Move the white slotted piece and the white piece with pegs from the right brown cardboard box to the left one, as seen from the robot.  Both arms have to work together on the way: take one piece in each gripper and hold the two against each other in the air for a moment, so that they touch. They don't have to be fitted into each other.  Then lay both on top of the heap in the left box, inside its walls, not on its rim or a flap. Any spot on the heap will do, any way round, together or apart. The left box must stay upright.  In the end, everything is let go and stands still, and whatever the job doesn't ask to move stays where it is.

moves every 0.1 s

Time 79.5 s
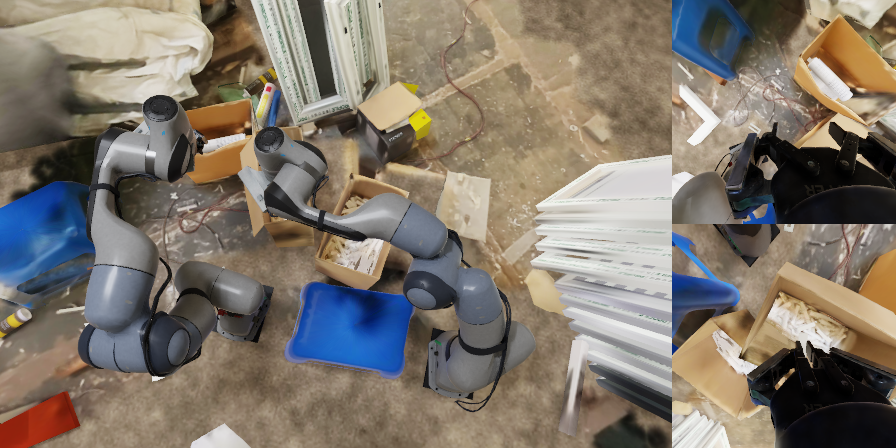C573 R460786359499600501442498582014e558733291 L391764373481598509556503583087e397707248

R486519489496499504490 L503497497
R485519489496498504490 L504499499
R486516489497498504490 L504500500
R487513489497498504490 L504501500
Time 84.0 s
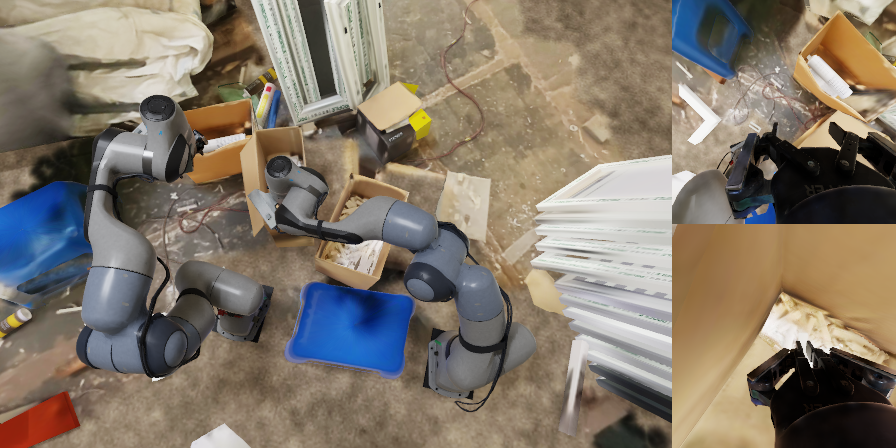C573 R458822356495600498440499580014e561735295 L392764373483598509557503582087e396707248

R496503499501502500514
R496502500501502500514
R496501500501502500506
R497501500
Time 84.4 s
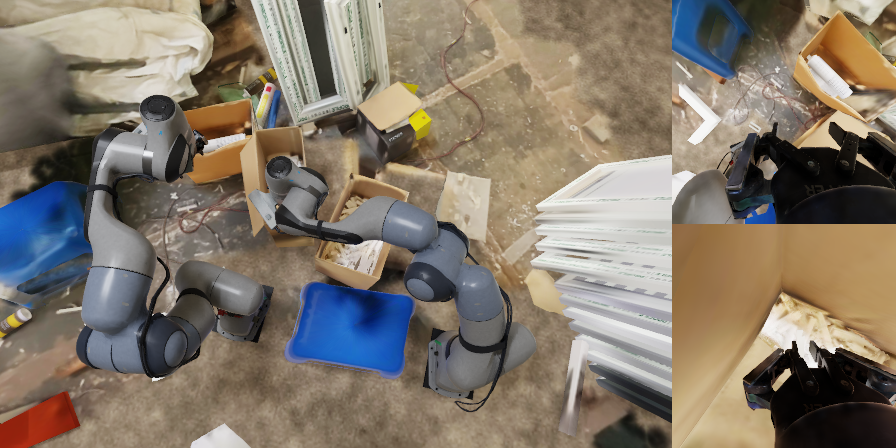C573 R457823356495600498440499580028e561736295 L392764373483598509557503582087e396707248

R497501500
R497501499
R497501499
R497501499
R497500499
R497500500
R497500500
R497500500
R497500500
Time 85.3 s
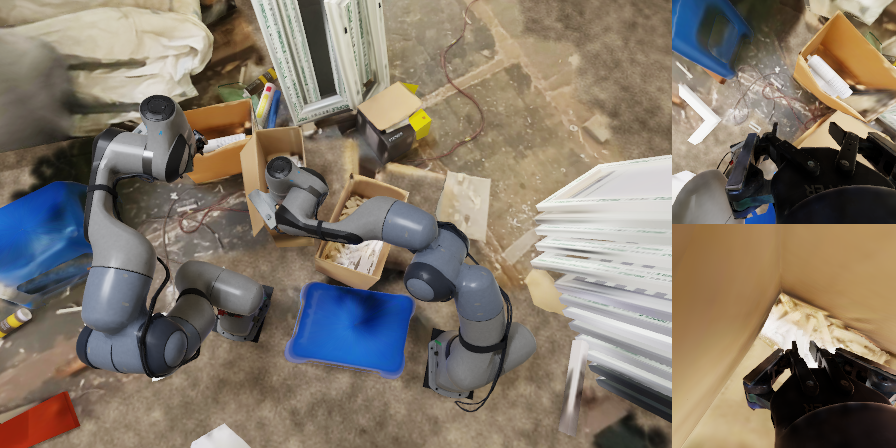C573 R457823356495600498440499580028e561736295 L392764373483598509557503582087e396707248

R497500500
R497500500
R498500501
R499500502
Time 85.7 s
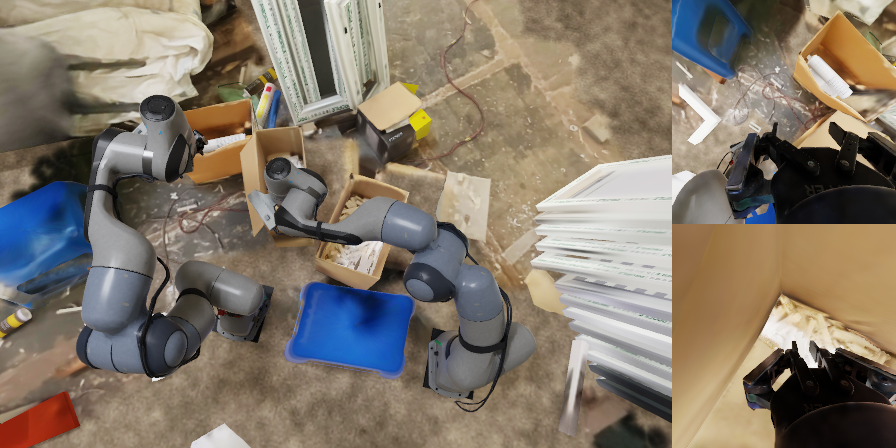C573 R457823355495600498441498581028e561736294 L392764373483598509557503582087e396707248

R499500502
hold
hold
hold
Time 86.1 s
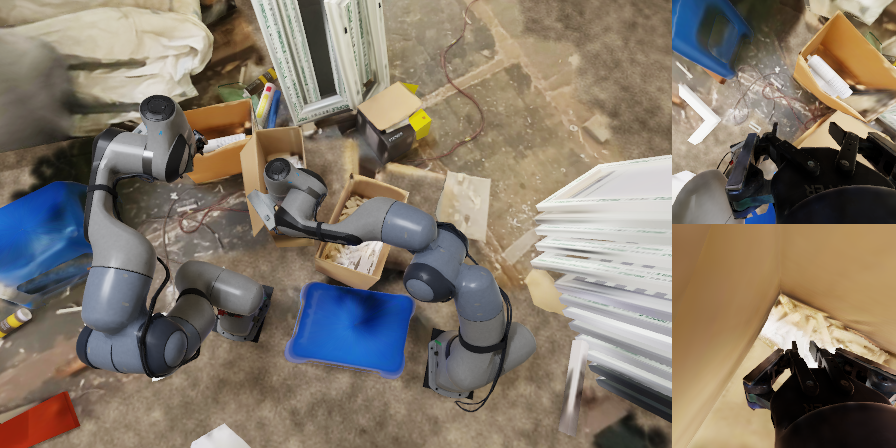C573 R457823355495600499441498581028e561736294 L392764373483598509557503582087e396707248

hold
hold
hold
hold
hold
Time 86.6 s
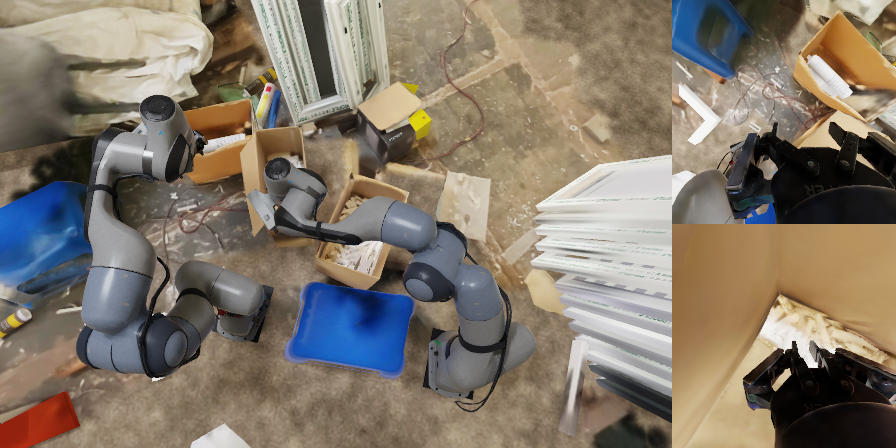C573 R456823356495600499441498581028e561736295 L392764373483598509557503582087e396707248

hold
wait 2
R501485499
R501469500
R502449499
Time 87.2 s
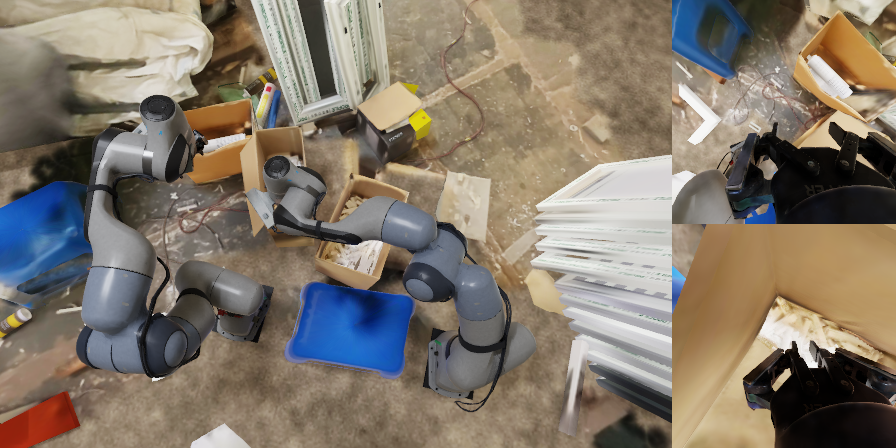C573 R456819356494600499442497581028e561736294 L392764373483598509557503582087e396707248

R504434498
R504425496
R503422493
R503423491498498500500
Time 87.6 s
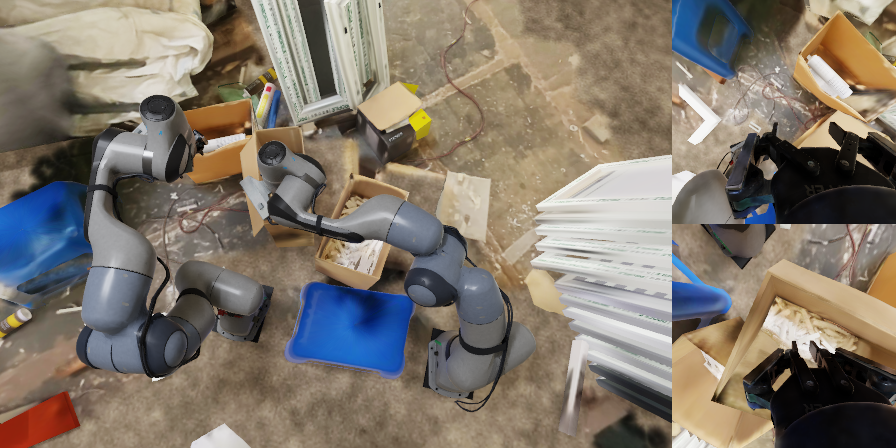C573 R457799358495600501443497582028e560733292 L392764373483598509557503582087e396707248

R503425491497497500500
R512429490497496501500
R520433490498496501500
R530447488498496501540
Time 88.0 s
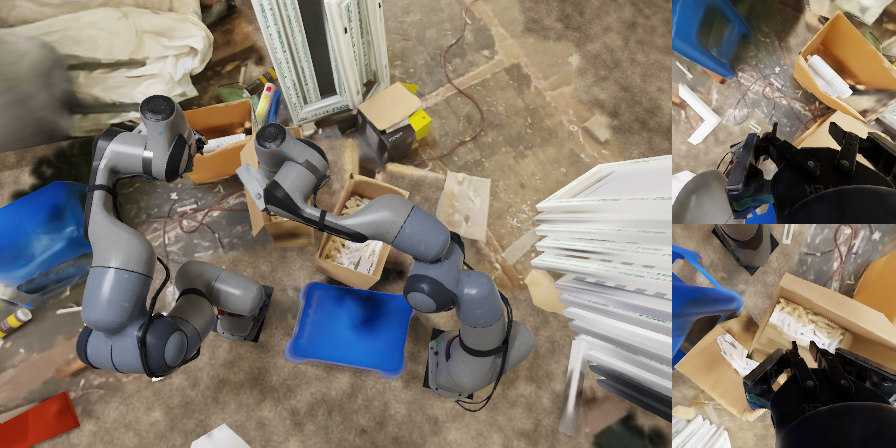C573 R460778357495600500444497583029e559730289 L392764373483598509557503582087e396707248

R539459486498496500540
R545469485498496499540
R551480483499496498540
R550487481499496498533
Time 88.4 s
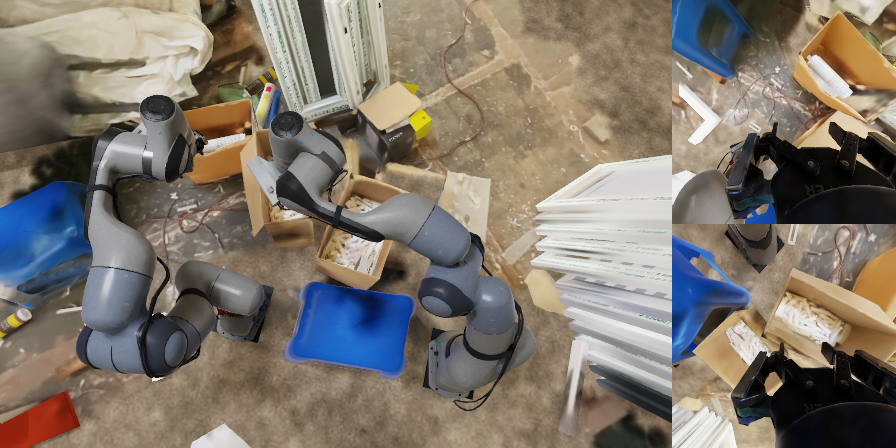C573 R470767356494600499444498582074e567721286 L392764373483598509557503582087e396707248

R546492481499496499520
R540496481500497499508
R531499484500497500500
R526500485
